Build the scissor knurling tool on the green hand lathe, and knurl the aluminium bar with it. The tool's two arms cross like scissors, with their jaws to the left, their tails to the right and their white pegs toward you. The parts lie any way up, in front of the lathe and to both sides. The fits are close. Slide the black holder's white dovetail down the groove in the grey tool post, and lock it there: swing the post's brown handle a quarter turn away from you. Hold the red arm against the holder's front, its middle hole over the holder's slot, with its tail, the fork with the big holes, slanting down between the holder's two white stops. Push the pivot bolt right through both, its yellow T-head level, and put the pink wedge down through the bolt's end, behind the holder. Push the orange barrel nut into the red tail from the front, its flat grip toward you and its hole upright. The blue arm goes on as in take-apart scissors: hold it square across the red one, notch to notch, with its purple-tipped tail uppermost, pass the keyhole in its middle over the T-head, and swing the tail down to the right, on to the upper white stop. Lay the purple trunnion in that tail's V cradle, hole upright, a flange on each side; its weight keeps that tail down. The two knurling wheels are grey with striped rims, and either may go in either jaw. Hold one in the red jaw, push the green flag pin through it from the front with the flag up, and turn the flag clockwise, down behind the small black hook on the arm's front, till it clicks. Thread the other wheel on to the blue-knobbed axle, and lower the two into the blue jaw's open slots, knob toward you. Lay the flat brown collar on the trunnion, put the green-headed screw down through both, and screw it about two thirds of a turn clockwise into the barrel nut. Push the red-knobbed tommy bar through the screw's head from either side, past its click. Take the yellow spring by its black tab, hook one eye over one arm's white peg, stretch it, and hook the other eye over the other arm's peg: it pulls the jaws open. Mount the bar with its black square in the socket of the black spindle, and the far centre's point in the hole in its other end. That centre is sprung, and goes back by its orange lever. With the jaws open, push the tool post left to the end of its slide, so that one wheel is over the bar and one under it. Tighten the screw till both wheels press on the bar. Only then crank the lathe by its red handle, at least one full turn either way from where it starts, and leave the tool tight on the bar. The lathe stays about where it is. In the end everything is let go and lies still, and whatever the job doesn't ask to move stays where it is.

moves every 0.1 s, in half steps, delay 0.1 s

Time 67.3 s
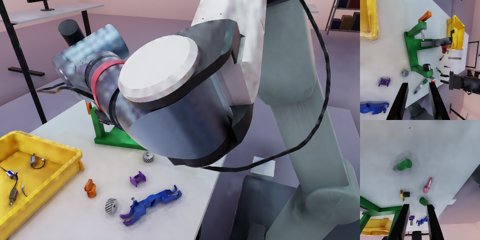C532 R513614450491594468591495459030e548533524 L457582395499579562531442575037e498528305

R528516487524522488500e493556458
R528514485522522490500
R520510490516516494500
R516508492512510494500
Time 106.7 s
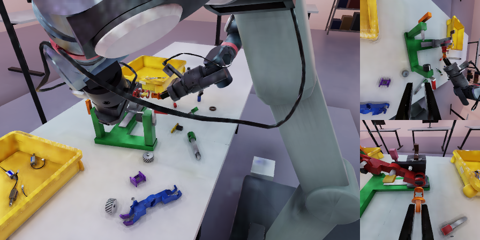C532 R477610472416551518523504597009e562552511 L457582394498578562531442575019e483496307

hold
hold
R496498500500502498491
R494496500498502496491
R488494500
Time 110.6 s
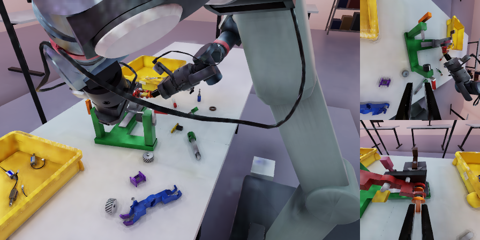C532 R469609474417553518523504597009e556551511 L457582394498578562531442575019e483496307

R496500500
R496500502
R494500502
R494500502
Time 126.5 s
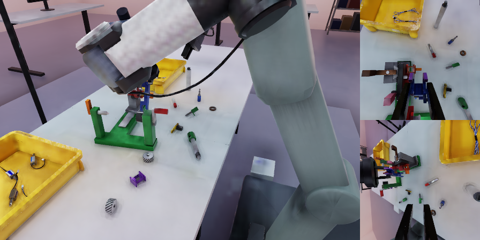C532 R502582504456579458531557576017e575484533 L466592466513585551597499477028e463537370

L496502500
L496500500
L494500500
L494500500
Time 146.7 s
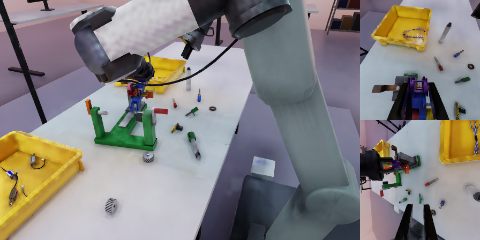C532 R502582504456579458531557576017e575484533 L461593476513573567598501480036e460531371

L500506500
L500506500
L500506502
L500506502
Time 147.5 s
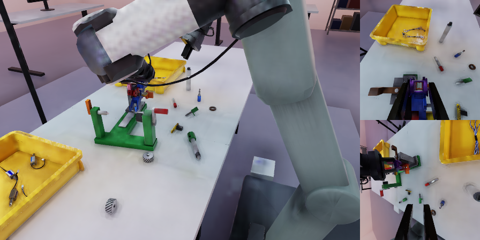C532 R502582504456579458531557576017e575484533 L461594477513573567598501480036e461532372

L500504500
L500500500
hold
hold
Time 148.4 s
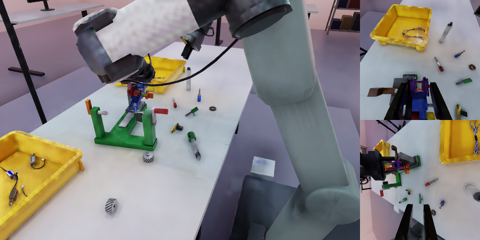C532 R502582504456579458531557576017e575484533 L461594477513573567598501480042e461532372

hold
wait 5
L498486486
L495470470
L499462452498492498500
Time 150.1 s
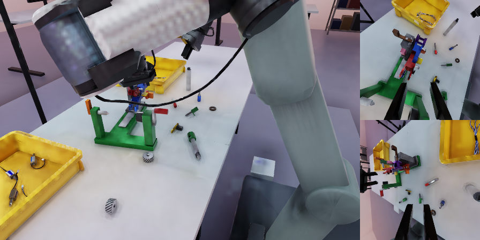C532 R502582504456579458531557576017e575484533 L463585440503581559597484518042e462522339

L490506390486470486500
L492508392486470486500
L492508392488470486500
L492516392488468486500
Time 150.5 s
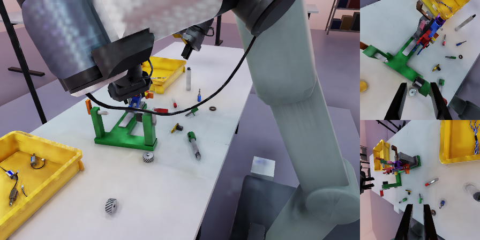C532 R502582504456579458531557576017e575484533 L461586417499586551588477541042e467513324

L490520392486468486500e539454449
L490528396486470486500
L488534398486470486500
L488540398486468484500
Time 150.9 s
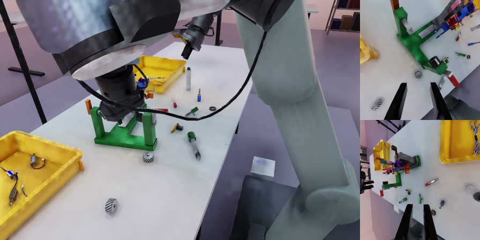C532 R502582504456579458531557576017e575484533 L459591396497591542574473562042e474503314

L486546400486468484500
L486550402486468486500
L486552402486468486500
L488552402486468484500
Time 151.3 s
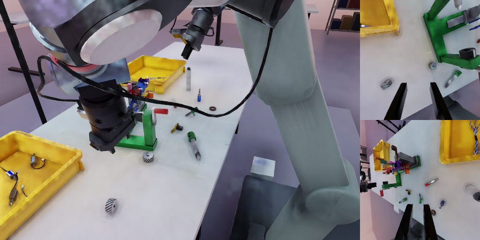C532 R502582504456579458531557576017e575484533 L456600376499595533554473580042e478499310

L488552404488468486500
L488548410488470486500
L490548412488472486500
L491536434490478490500
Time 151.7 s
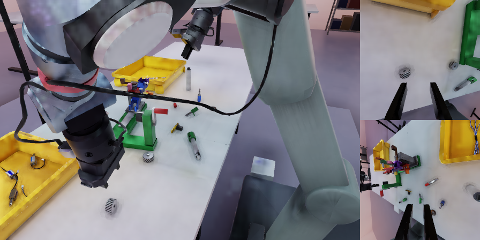C532 R502582504456579458531557576017e575484533 L453611357502597524532477592042e479500309

L495528450492484492500
L498514478498492496500
L504506492
hold
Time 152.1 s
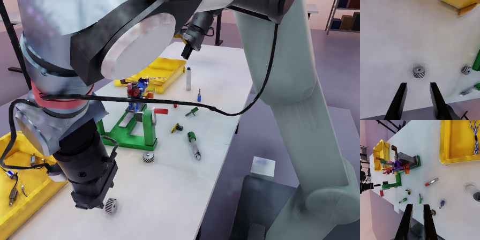C532 R502582504456579458531557576017e575484533 L452615348505598520522479595042e480502309

hold
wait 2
L502520504
L502540508
L504548512500502502500
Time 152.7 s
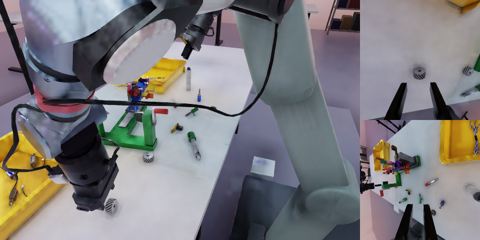C532 R502582504456579458531557576017e575484533 L452618348505598520522479595042e480505309

L502546514
L502536510
L500528508
L498516504
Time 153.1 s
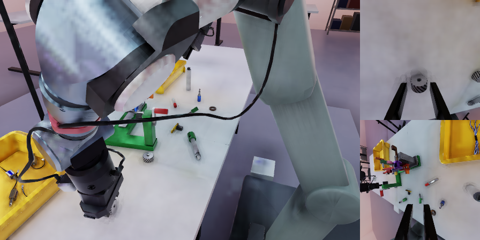C532 R502582504456579458531557576017e575484533 L453626350504598520523480595042e479512311

L500504504
L498500502500500502460
L498500500500500502460
L498498498500500500465
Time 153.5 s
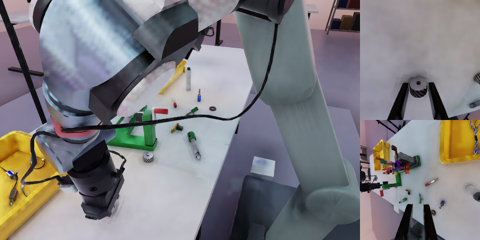C532 R502582504456579458531557576017e575484533 L453628351503598520523480595035e479514311

L500498498500500500465
L498500500500500500465
hold
hold
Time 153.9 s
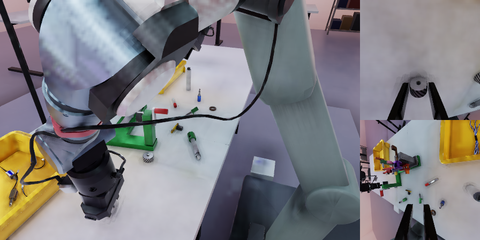C532 R502582504456579458531557576017e575484533 L453628351504598520523480595035e479513311

L500482500
L500466500
L498462498
L498462500
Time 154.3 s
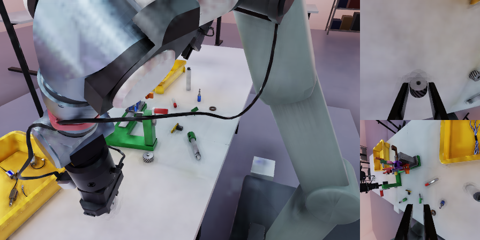C532 R502582504456579458531557576017e575484533 L453623351504598520523479595035e479510311

L498478500
L498494500
hold
hold
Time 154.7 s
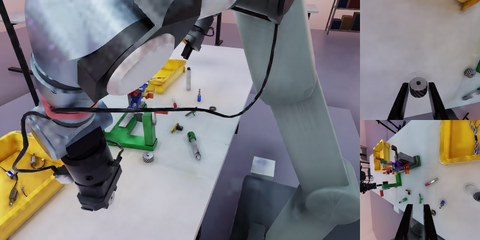C532 R502582504456579458531557576017e575484533 L453620351503598520523479595035e479507310

R510512500504496506500 L500492522504500500490
R522524498510494512500 L501484544510500498490
R542542495516496514506 L497474574516500498490
R552552495522494518506 L498468592520498496490
R558562493526490512506 L500462606522500496490
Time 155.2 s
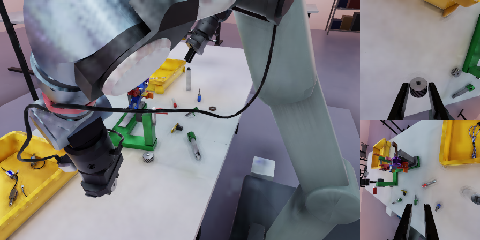C532 R506587504449578463521553582021e577485533 L453616362505596528521471593035e478507311

R544546495518494514500 L499478562512500498490
R552548487512496518500e592570484 L499478564514500498490
R552552487525494528500e616588472 L500468590520498498490
R564564485533496531500e631600456 L498460612524500498490
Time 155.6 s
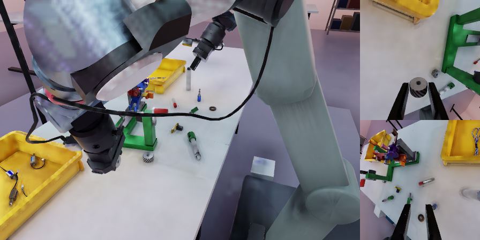C532 R511595501445577468510544589025e583493532 L453610378507592540520460589035e476510313

R560560473535496531506e617598448 L498462610524500496490
R541552455529496527506e581586449 L498460610524500496490
R517540438524492524500 L500460610524500496490e490546524
R509538432524490524500 L500460610524500496490e491550528
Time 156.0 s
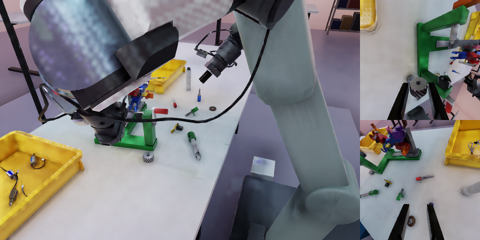C532 R520606494430569482497523597031e601512524 L452602401509583555518445581035e473516318

R505536428522490524500 L500464608524498496490
R507536428522490524500e492574474 L498462608522498498490
R503534430524490524500 L498462604522500498490
R505534432522490522500 L498462600522500498490
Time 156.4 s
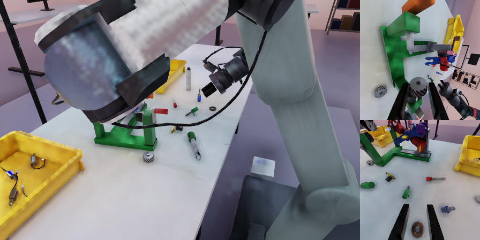C532 R522614480420559488487502599031e604527516 L452594423511573568515432571035e471524325

R503526448516492516500 L499470578518500498490
R505520464512498510500 L499478558512500498490
R504512484508500504500e541518439 L499490528506500498490
R504506496e521504472 L500496510e504512504
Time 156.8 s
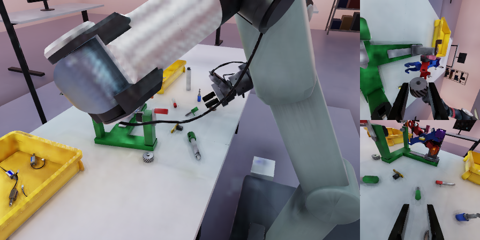C532 R522618470414550490482489598031e608537505 L452589437512565575514424564035e468530332

Le506510500
hold
hold
hold
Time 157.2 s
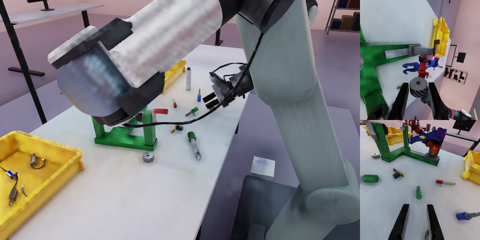C532 R522619470414551491482488598031e610538502 L452588438513564575514424563035e469531332

R484510498492500500500
R468522499486500498500
R456522499488500500500e480530490
R458522497488500500500e482532484
R464518499494502502500
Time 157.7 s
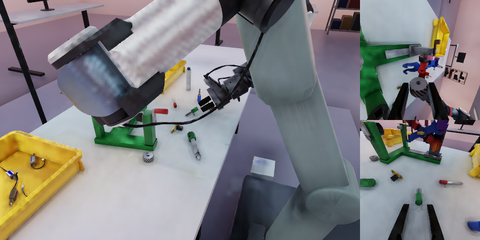C532 R517623469415551486483498598031e607542501 L452589438513564575514424563035e469531332

R468512499
R484506496
R492500500
R496498502500498500469
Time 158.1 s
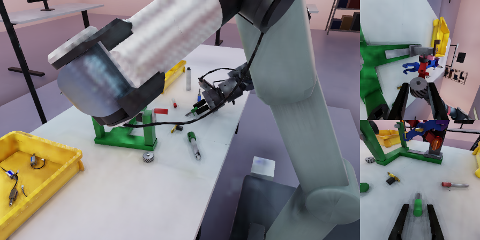C532 R512626469414550486483499599031e604545499 L452589438513564575514424563035e469531332

R496498500500498500469
R496498502500500500484e504500494
R498498500500500500485e506502492
R502500500500500500485
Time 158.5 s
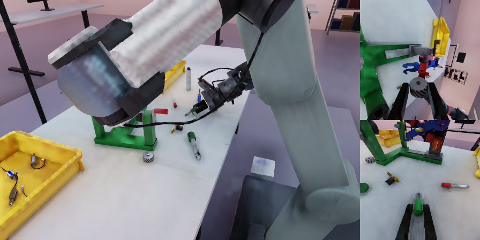C532 R512626469415550486483499598015e604546499 L452589438513564575514424563035e469531332

hold
hold
hold
R498484500
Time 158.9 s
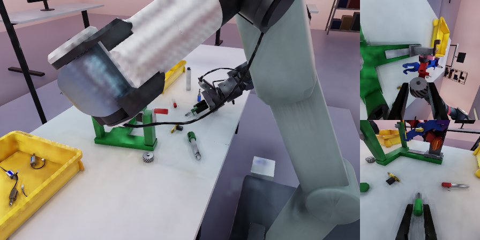C532 R512626469415550486483499598015e605545499 L452589438513564575514424563035e469531332

R500466500
R502462500
R504464500e543486455
R504480500e531494461
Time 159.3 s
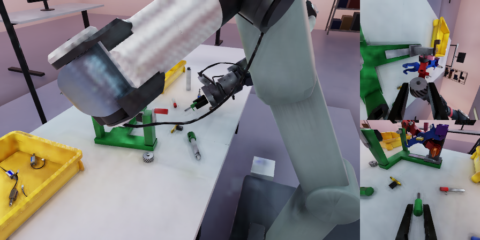C532 R512619468415550485482498598015e609543497 L452589438513564575514424563035e469531332

R504498504
R502500502
hold
hold
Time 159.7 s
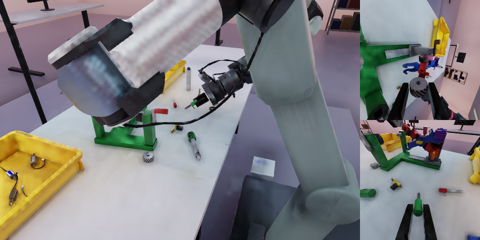C532 R512617469415550486483499598015e612542493 L452589438513564575514424563035e469531332

R498494498492504500490
R494488496484506500490
R488480490474506502490
R482472488468508503490
R480470486468508503490e486496524
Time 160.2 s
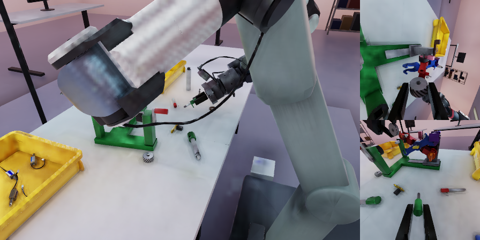C532 R510614468414547483488514598015e610541497 L452589438513564575514424563035e469531332

R482470486466508503490e484496522
R482468488466508503490
R480468488466510503490
R480468486464510503490
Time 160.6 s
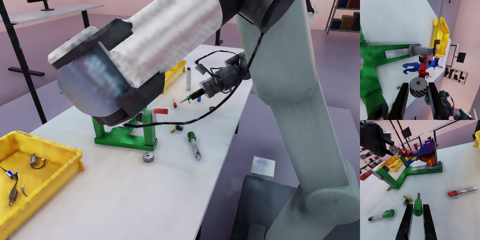C532 R507608465411541478495540592015e607540503 L452589438513564575514424563035e469531332

R482468486464508503490
R482470486466508503490
R482470486466510505490
R482468486464510503490
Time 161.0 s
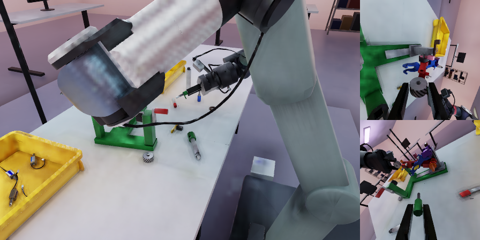C532 R503602463409533475501563577015e603540507 L452589438513564575514424563035e469531332

R482468486466508503490
R480468488466510503490
R482470488464510503490
R482468486464510503490
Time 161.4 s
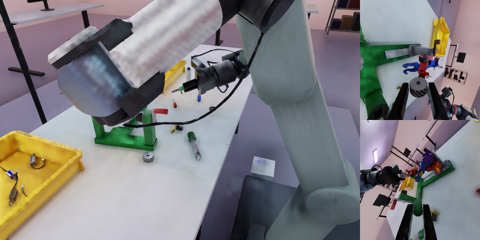C532 R499596460406524474506582557015e600541509 L452589438513564575514424563035e469531332

R482468486466510503490
R480468486464510503490
R480468486464510505490
R480468486464510505490
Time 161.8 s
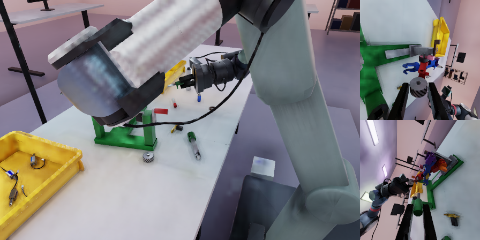C532 R496589458404516476508594533015e598543508 L452589438513564575514424563035e469531332

R480472484464510503490e502518478
R478476484464510503490e501522472
R478480484464512503490
R476486484464512503490
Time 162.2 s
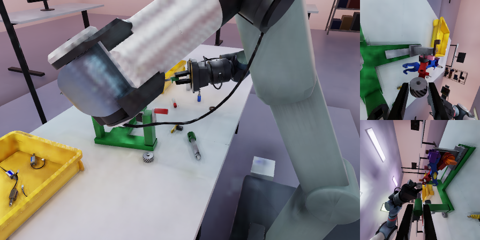C532 R491584455402508481507600505015e597548504 L452589438513564575514424563035e469531332

R474488482464510503490
R472490481464510503490
R470494479464510503490
R468496479464510503490
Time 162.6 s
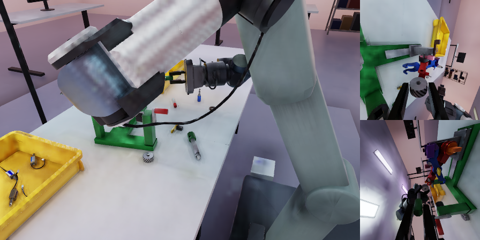C532 R486582451401503487505597477016e594553497 L452589438513564575514424563035e469531332

R468494479464510503490
R470494479464510503490
R470494479464510503490
R470496479464510503490
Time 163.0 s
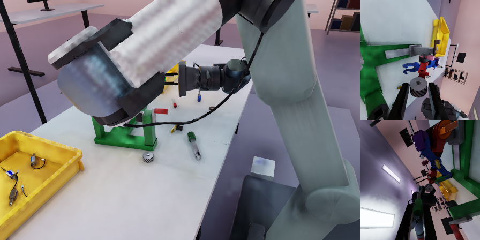C532 R480581447400499495501588452016e590559490 L452589438513564575514424563035e469531332

R470496479464510503490e483522448
R474502482464510501490e485520450
R480508486464512501490
R484514490464512503490
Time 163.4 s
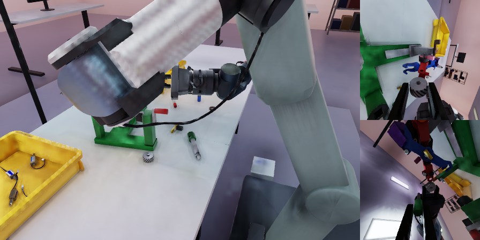C532 R474582444400497504496571430016e586564480 L452589438513564575514424563035e469531332

R486516488464510503490
R492524492464510503490
R496528496464510503490
R496530496468510503490
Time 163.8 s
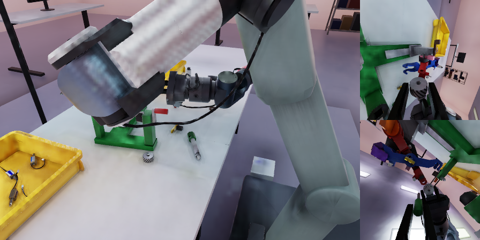C532 R472586442401498513488548413016e582566474 L452589438513564575514424563035e469531332

R498530496468510503490
R498524496476506500490
R498516498484504500490
R498508500490502502490e486502504
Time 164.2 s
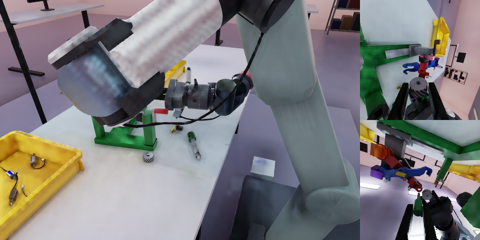C532 R472592442402501519482530406016e579567471 L452589438513564575514424563035e469531332

Re488502508
hold
hold
hold
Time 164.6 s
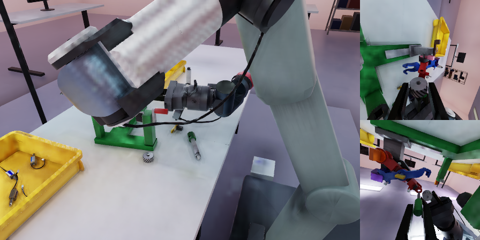C532 R472593442402500520481527405016e577567471 L452589438513564575514424563035e469531332

hold
L502502502500500502490
L504504504500502504490
L508504510502504504490
L506506512
L502504508
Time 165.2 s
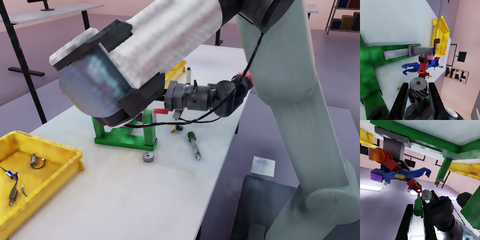C532 R472593442402500519481527405016e577567471 L453589439512564576516424562035e469532333

hold
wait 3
L500500502
L500500504
L500498504
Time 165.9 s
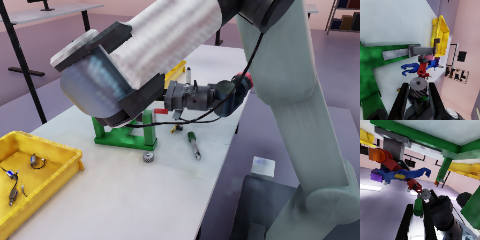C532 R472593442402500519481527405016e577567471 L453590440512564576517423562035e469532334

L500500504
L502502504
L502502504
L500502504
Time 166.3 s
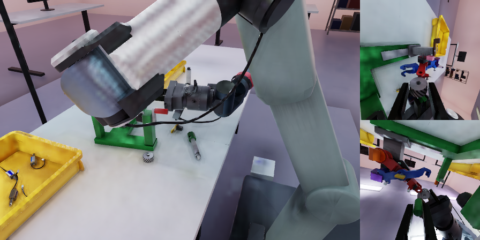C532 R472593442402500519481527405016e577567471 L453590441512564576517423562035e469533334

L500502504
L502502504
hold
L500502504
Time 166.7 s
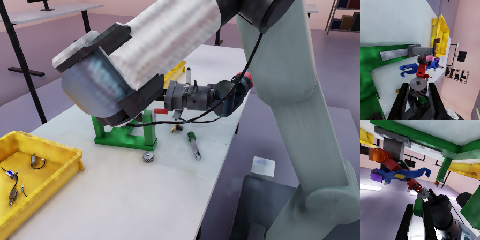C532 R472593442402500519481527405016e577567471 L454590442512564576517423562035e469533335

L500502504
L500502504
L500502504
L500502506
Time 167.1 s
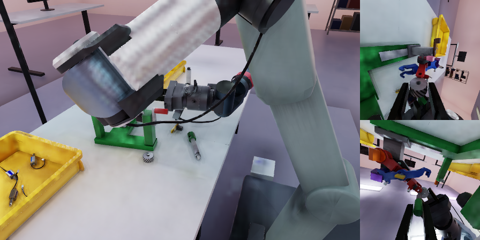C532 R472593442402500519481527405016e577567471 L454591442512564576517423562035e469534336

L500502506
hold
L500502502
L500502504
